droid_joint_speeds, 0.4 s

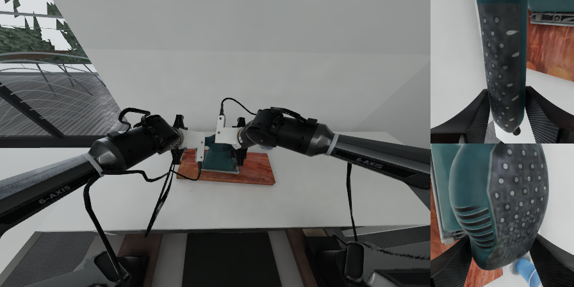R joints 47 100 -81 -23 51 -31, 349 -35 180, 54 10 -84, 84 -9 53, 63. L joints -30 83 -63 29 42 43, 362 172 189, 65 3 -76, -76 4 -65, 37. Camera 32 55 526, 68 -3 -73, -2 -100 2

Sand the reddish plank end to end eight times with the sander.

[0.19, 0.34, -0.49, -0.03, 0.21, 0.11, 0.74, 0.47, -0.12, 0.13, -0.42, -0.17, 0.68, 1.00]
